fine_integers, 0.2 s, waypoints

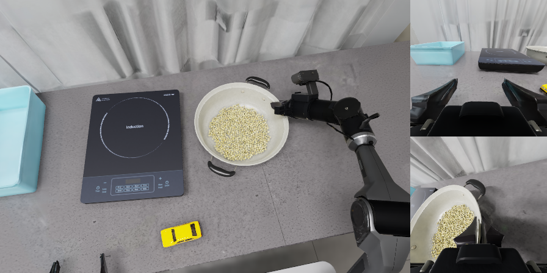R 533 -288 66, 61 44 -66, 23 -89 -39, 7. L 196 298 62, 99 0 -17, 0 -100 0, 99. Camera 148 3 754, 42 -8 -90, -18 -98 0
53341,-28830,6553,-25060,-1058,-9574,740,19575,29789,6168,24033,-49,20216,9940

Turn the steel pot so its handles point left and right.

52794,-29281,6457,-25323,-643,-9784,162,19577,29790,6171,24032,-48,20218,9940
